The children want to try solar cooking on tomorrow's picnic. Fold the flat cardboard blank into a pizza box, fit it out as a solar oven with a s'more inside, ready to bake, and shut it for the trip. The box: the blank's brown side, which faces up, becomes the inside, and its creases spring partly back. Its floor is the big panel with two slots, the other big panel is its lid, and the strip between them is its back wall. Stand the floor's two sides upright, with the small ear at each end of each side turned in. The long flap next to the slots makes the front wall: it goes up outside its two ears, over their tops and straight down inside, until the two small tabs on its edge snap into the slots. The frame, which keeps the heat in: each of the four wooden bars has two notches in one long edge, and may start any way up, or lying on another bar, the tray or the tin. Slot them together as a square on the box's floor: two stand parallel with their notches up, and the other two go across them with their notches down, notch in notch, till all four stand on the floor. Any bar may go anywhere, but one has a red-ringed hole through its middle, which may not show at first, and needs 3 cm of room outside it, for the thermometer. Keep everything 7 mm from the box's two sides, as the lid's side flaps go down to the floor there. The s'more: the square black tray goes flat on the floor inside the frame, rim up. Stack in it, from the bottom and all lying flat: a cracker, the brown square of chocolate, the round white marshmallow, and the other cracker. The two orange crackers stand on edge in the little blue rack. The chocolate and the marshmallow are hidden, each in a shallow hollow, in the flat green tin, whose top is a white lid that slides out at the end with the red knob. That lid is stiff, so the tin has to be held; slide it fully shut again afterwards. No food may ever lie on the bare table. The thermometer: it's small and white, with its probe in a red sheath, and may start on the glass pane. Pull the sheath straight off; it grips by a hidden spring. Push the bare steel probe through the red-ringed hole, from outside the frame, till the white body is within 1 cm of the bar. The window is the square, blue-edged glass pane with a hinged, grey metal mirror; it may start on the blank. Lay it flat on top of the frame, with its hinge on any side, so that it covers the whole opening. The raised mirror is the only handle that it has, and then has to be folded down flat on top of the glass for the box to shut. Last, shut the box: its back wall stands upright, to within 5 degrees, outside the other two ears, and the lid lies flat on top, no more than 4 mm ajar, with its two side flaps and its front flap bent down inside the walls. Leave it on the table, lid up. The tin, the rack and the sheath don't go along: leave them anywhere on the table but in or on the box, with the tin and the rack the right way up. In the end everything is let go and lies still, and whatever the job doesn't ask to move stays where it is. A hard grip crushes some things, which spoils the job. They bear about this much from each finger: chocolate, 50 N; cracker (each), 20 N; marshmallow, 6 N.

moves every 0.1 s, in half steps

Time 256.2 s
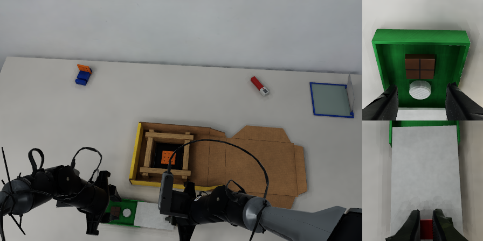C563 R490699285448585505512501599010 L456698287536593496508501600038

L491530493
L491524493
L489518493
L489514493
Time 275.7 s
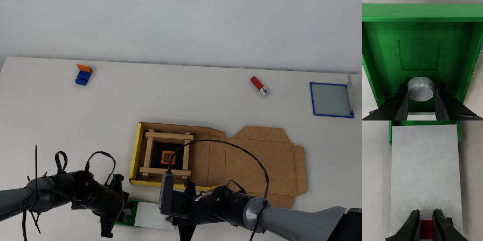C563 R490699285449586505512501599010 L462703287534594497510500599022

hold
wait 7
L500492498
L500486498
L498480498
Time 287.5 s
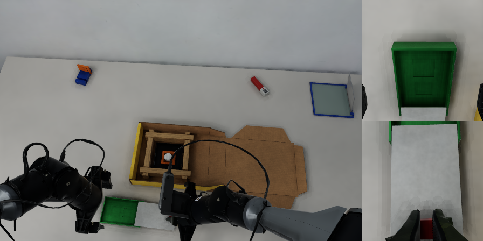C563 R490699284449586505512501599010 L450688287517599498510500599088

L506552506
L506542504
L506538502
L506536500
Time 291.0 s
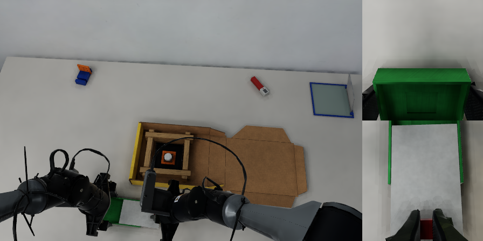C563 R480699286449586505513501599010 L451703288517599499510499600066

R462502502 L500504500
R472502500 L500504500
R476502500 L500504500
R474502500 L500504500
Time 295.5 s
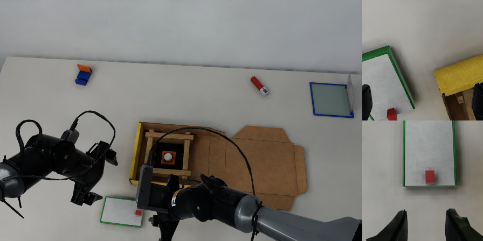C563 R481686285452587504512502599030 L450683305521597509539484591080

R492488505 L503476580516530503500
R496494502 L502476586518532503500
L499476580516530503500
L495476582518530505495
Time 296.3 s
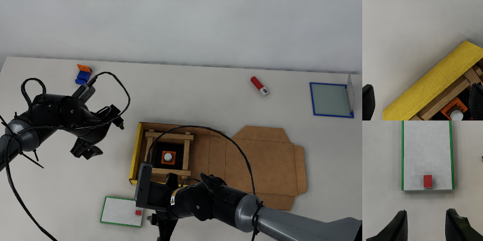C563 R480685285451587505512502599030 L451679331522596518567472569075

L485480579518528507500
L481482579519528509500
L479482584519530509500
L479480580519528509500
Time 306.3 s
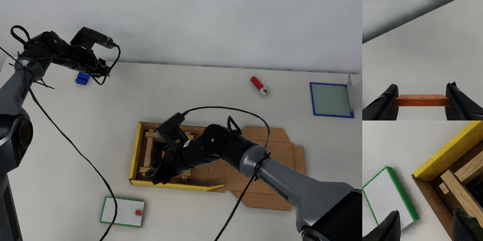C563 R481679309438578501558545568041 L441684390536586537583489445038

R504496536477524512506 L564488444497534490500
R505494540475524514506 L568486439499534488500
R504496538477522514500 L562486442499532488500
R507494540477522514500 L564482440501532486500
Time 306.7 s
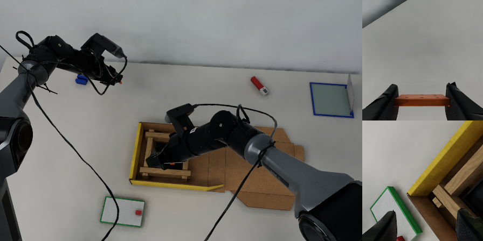C563 R482677316433574501562556555047 L451683382547583532572486432038

R509492544477524516500 L566480436503534486500
R507492540479522515500 L558480440501530488500
R509490544479522515505 L560478438503532486500
R511488545477522518505 L564476434505532484500
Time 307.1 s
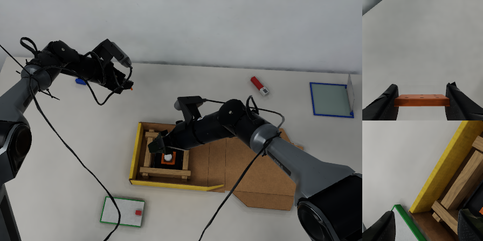C563 R484674323427568503563566541050 L461680375557578526559484421038

R511490541479520517500 L556476438505530484500
R515488545479522519500 L558474436507530484500
R517484551477522522500 L560470432509532481500
R515486545479520519500 L552472436509528483500
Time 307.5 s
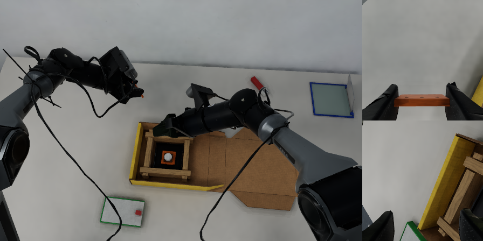C563 R486671330422562506561574528051 L469677368566572522546484413038

R519484547481520521506 L552468434509528481500
R519482547481518521506 L550468437511526481500
R519482545483518519500 L546468439511524481500
R514490531487512515500 L535476452507518486500
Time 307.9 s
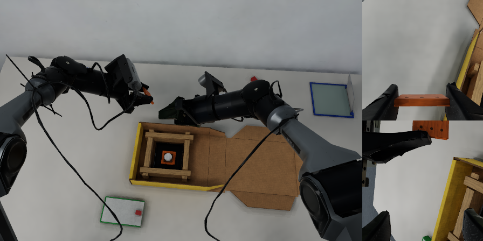C563 R490667339417554511555582515056 L477672359575564518532488406038

R512494525489510513500 L527478458505516488500
R512496523489508513500 L523480460503514488500
R514494523489510513500 L521480461503514490500
R511496521491508511500 L521482461503512490500
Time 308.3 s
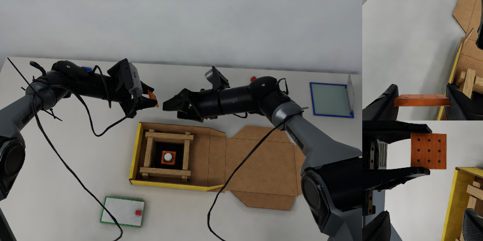C563 R492665342415550513551585509056 L480670356579560516527490404038

R509498519493506511500 L518484465503512490500
R507498516493506509500 L516484467501510492500
R507498516493506509500 L516484469501510492500
R509500515493506509500 L516486469501510492500
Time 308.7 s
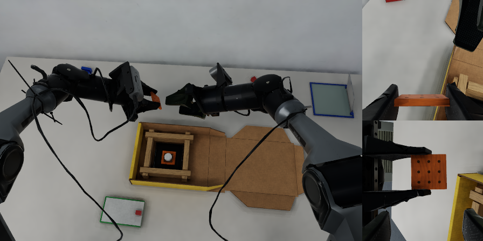C563 R493663345413547516548587505056 L483668353581557515523493403038

R509500513493504509500 L514486469499510492500
R505502510494502506500 L510488473498508494500
R502504506494502506500 L507490478498506494500
R500506502496500504500 L505492480498504496500
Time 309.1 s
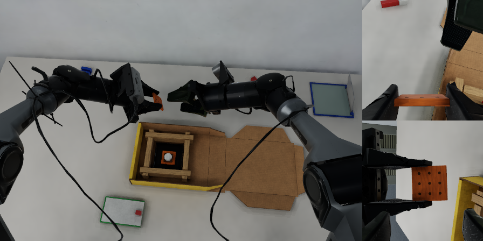C563 R494663347413546516547588504056 L484667352582555514521494402038

R500508502 L505494480496504496500
R500508500 L503494482496504496500
R500508502 L503494484496504496500
R500506502 L503494486
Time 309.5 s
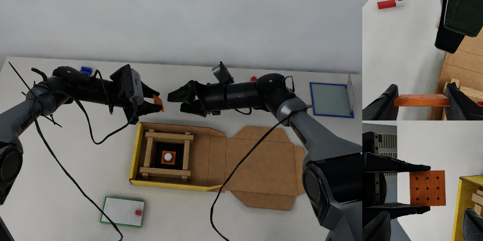C563 R494663347412545516546589502056 L484667350583554513520493402038

L501496490
L502498494
hold
hold
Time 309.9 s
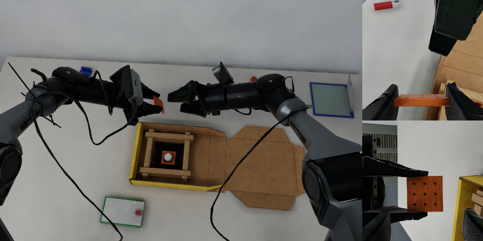C563 R494664347412544516545589502056 L484666349583554512519492402038

hold
R482508505
R466514508
R463516510500502498500
R462518508
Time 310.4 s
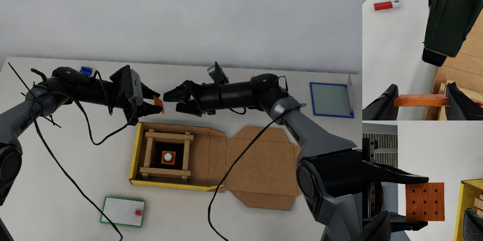C563 R491665348412544515545589502056 L484666349583554512519492402038

R467516510
R473514510
R478510507
R480508505
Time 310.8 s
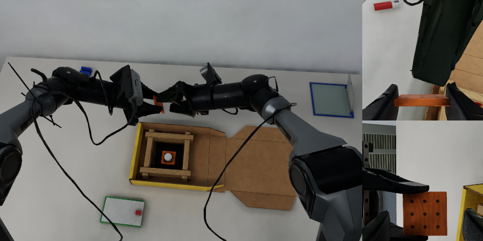C563 R487667349412545515545589502056 L484666349583554512519492402038

R482508505
R480510505
R480510505
R482510505
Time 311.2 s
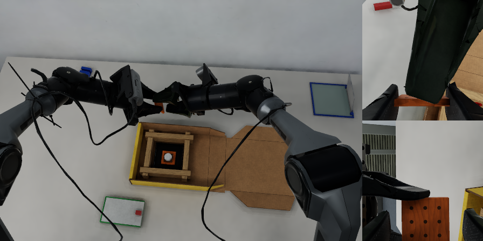C563 R485669349412545516545589502056 L484666349583554512519492402038

R488506505
R492504505
R494502504
R496502502
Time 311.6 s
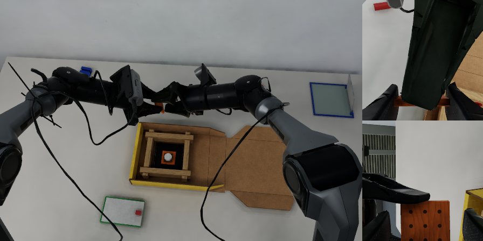C563 R484669350412545516545589502056 L484666349583554512519492402038

R496502502
R496502502
R496502500
hold
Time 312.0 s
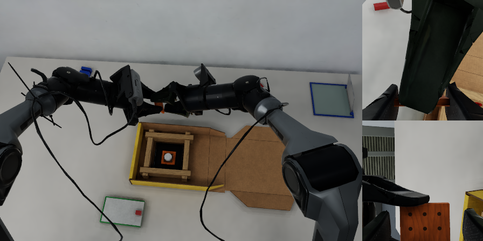C563 R484669350412545516546589502056 L484666349583554512519492402038

hold
hold
R500500500500500500495
R500500500500500502495
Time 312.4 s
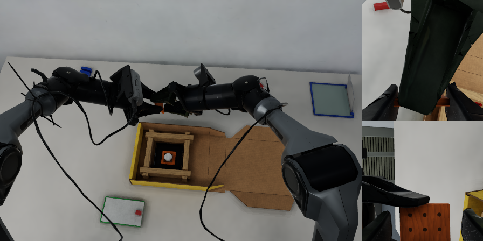C563 R483669350412545517546589502054 L484666349583554512519492402038

R500500500500500502494
R500500498500500500494
R502502498500500500494
R502502498500500500494
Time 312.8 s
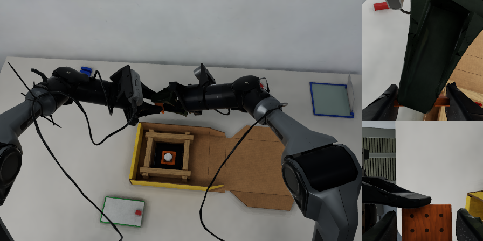C563 R483669350412545517545589501045 L484666349583554512519492402038

R502502498500500500494
R500500500500500500494
R500498500500500500494
R502498500500500500494
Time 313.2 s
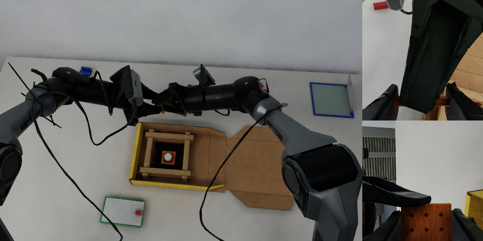C563 R483669350412545517545589501038 L484666349583554512519492402038

hold
hold
hold
R500500500500500500507 L500500502500500500515
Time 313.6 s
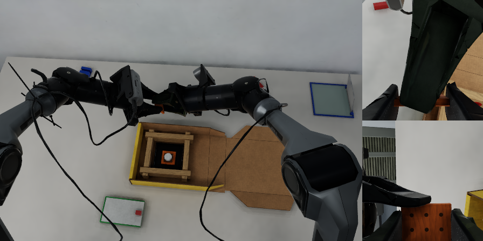C563 R483669350412545517545589501037 L484666349583554512519492402041

L500500502500500500515
L500498502500500500509
hold
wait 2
L482488499
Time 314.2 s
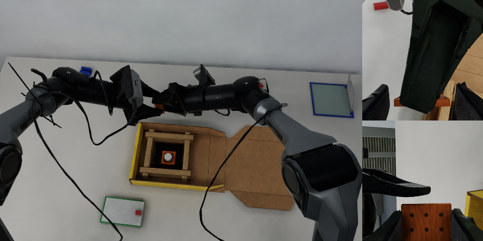C563 R483669350412545517545589501037 L484666349583554512519492402052

L466478496
L453472493
L443470494
L459482493
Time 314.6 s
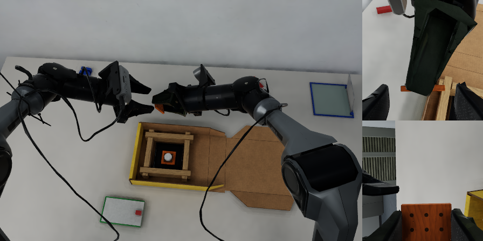C563 R483669350412545517545589501037 L478661349584553512518493402052

L478494493
L488504497
L494506496
L494506496
L494506496
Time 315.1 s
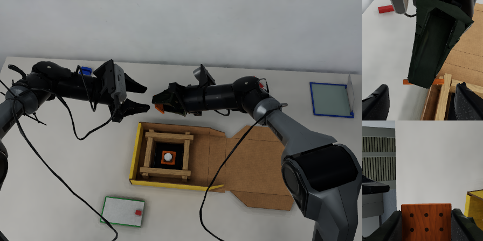C563 R483669350412545517545589501037 L477660349584553512519493402052

L494506496
L496504496
hold
hold
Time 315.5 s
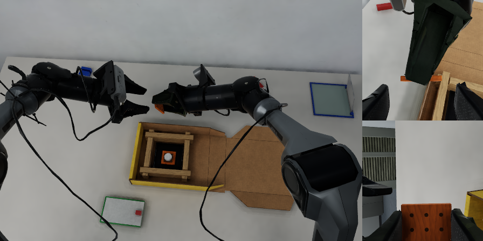C563 R483669350412545517545589501037 L477661348584554511518492402052

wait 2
R510506471498496496500 L491504489492496507500
R520514445493494492500 L483510479487492513500
R525516430493492490500 L478512473481488515500
R513522425489488483500 L472516472479484519500
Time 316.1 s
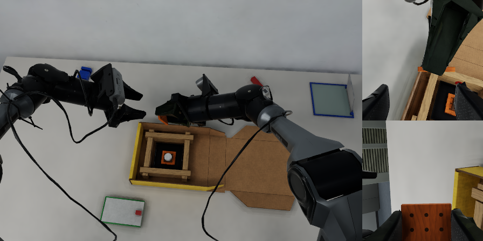C563 R486672342414549513549587498037 L474662344580559510523485404052

R501528422486484477500 L468518472477480522500
R496526438487486479500 L473516480483482519500
R490532435482486473500 L469516480483478521500
R490538433482484469500 L462518476483476523500
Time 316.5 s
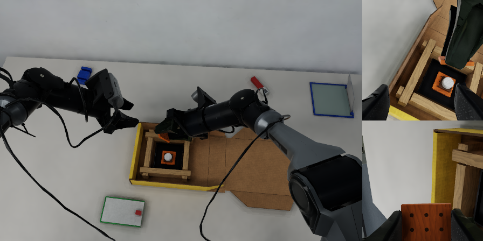C563 R486677331421561501561579496037 L468664339572569510534477409052

R493528450486490477500 L471514484487480517500
R497528452488490473500 L467514482489478519500
R499530450488490467500 L461514479487474521500
R503530448489492459500 L452514475486468525500
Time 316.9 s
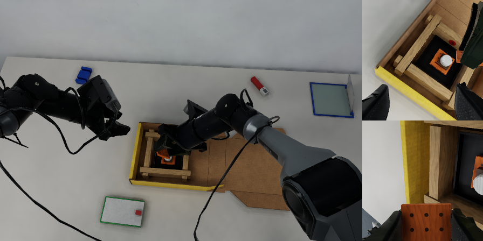C563 R485684322433574490574567494037 L462666334562577512548474416052

R507524449491492454500 L448512475486466525500
R513512461497496454500 L444510478490462525500
R518502469501498452500 L443506480492462525500
R523496476507502451500 L443504482496460524500
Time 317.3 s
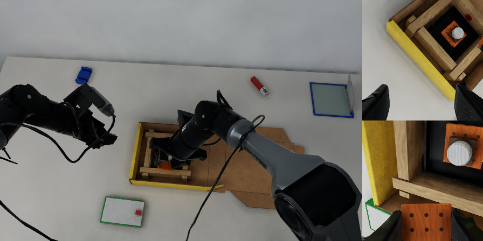C563 R487687315452587486588548495037 L454667329550585515565474428052

R523494484511504453500 L441504484498460524500
R522494497517506455500 L441504486499458522500
R520494505523508458500 L439502488503458520500
R517494513528510462500 L443500492507460518500
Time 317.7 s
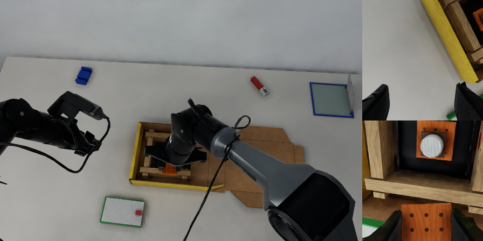C563 R490687313479598496598521496037 L442667324532592522584483449052

R513492519528510470500 L450500495509464515500
R507492522524508476500 L460498501509472511500
R502490526529510480500 L478498505507484508500
R498490528533510482500 L491498511506492504500
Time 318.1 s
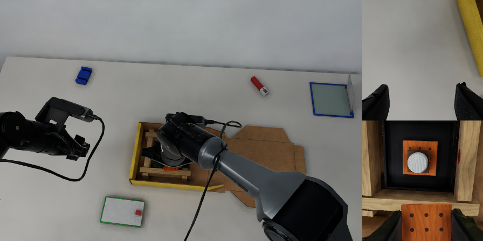C563 R492686316493599511600507495037 L436667322523593527592489461052

R496494524529510486500 L499496512506498502500
R494496524525508490500 L503496512506500500500
R487498523524506494500 L503496512506500500500
R485500523524504496500 L503496512506502500500
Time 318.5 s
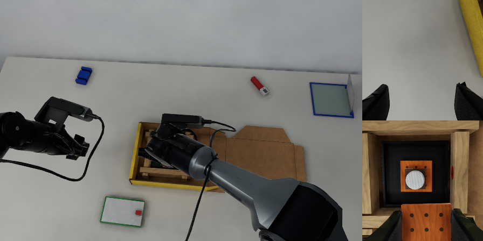C563 R491685319500597525600502492037 L435667322522593528592490462052

R485502521524504496500 L503498510
R489506519518504497500 L502498506
R493508512512502497500 L502500504
R496508506506502498500
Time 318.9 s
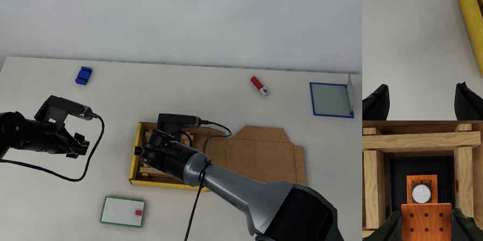C563 R490685321502594533599502490037 L435667323522593530592491462052

R496508504
R498508502
R498508502
R496504502
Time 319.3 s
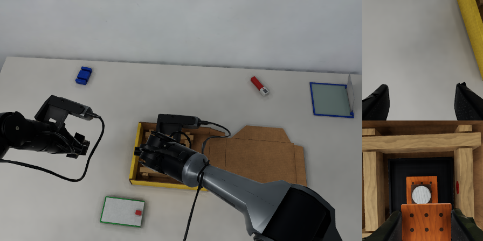C563 R490685321503594534599501490037 L436667323522593530592490461052

hold
hold
hold
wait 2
R497518512
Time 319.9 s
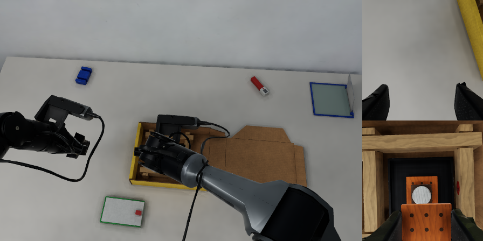C563 R490686321503594534600500490037 L436667323522593530592490461052

R497532520
R496540524
R497536522
R501528522
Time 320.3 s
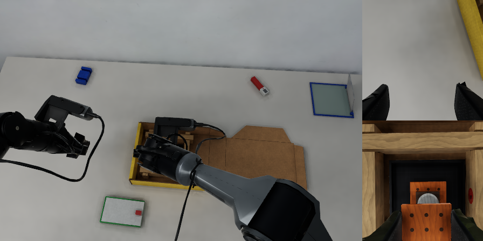C563 R488692323503594534600500492037 L436667323522593530592490461052

R503520520
R503516516
R503514514
R503514512
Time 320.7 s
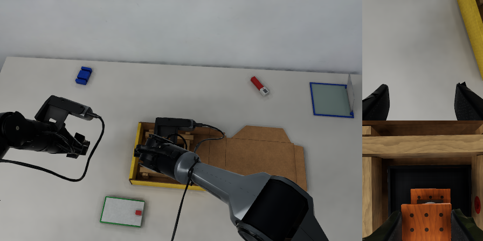C563 R488696325502594534600500492037 L436667323522593530592490461052

R505514510
R505516508
R507510508
R508506505
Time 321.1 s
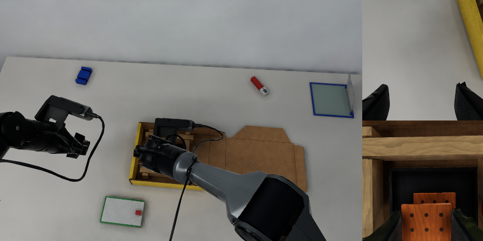C563 R487698325502594535600501492037 L436667323522593530592490461052

R510504503
R510504503
R510504503
R508502501
R506502500
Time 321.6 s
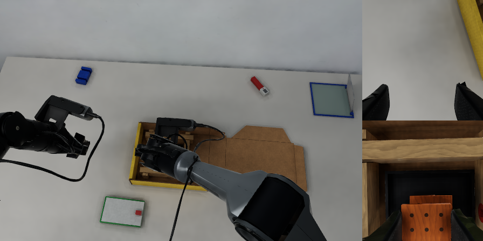C563 R488698326502594534600501491037 L436667323522593530592490461052

hold
hold
hold
hold
R500500500500500500514
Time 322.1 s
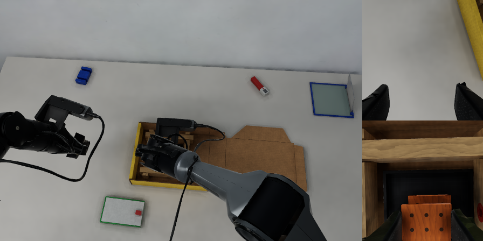C563 R488698326502594534600501491040 L436667323522593530592490461052

R500500500500500500511
R500500500500500500505
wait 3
R500472500
R500444500
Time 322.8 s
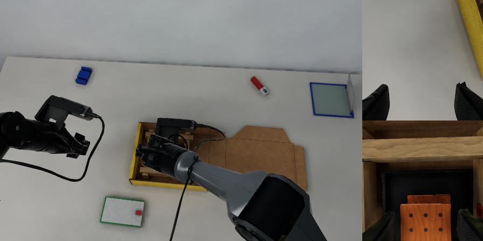C563 R488698326503594534600501491048 L436667323522593530592490461052

R522428523494494498500
R541420545488490499500
R556444558484486499500
R562468560484484501500
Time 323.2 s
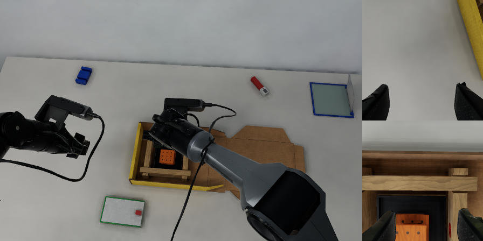C563 R495688334501596529600500495048 L436667323522593530592490461052

R558484556484482503500
R558492554486480505500
R558496552486480505500
R557500550486480507500
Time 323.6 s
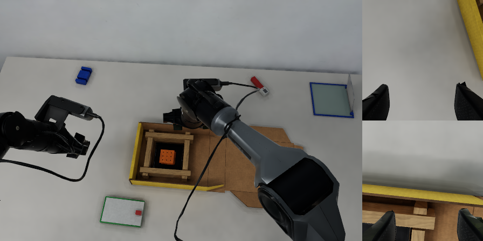C563 R504687343497597523600503503048 L436667323522593530592490461052

R557500550489480509505
R557498548493478511505
R557498548495478512500
R557496548497478512500
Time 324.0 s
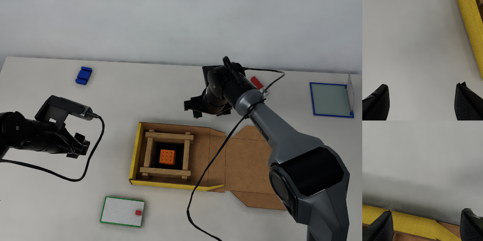C563 R516687352490598518599508512052 L436667323522593530592490461052

R559496546499480514500
R559496544501480514500
R561496544505480514500
R563494544507478514500
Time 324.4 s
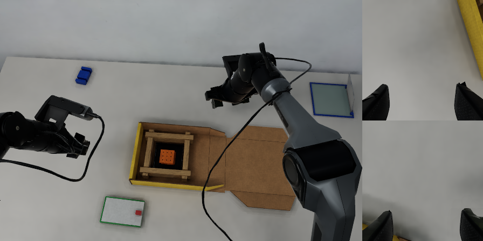C563 R527687360481597517597515521052 L436667323522593530592490461052

R563494542509478513500
R565494542511480513505
R565494540513480513505
R565494538513482513500
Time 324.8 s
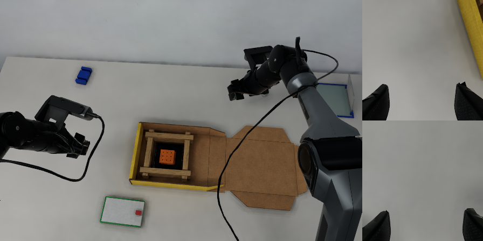C563 R540687368473594520593520531057 L436667323522593530592490461052

R566492536515482511500
R568492534517482511500
R562490532519482509500
R541492521514486507500
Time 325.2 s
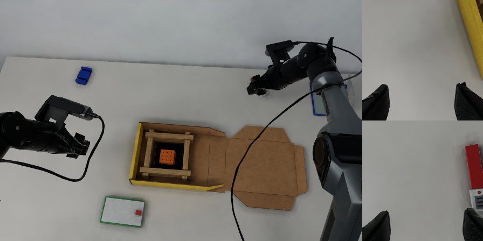C563 R554687374466590527589521541057 L436667323522593530592490461052

R531488518512488507500
R527486516512490505500
R525486516512490505500
R523488513510492505500
